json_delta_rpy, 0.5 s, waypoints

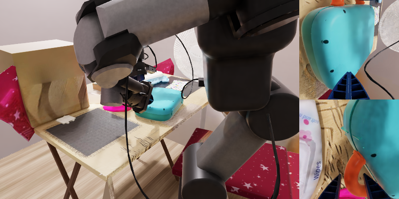R 305 -368 47, -17 36 -92, -64 66 38, 36. L 216 -187 94, -33 -80 -51, -19 -47 86, 0. Camera 109 638 459, 13 -91 -40, -99 -14 0

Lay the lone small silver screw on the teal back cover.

{"right": {"position": {"x": 4.9, "y": -10.4, "z": 32.0}, "rotation": {"roll": 0.1, "pitch": -0.5, "yaw": -0.4}, "grip": 0.16}, "left": {"position": {"x": 5.7, "y": 16.8, "z": 20.3}, "rotation": {"roll": -0.1, "pitch": 0.1, "yaw": 0.1}}}
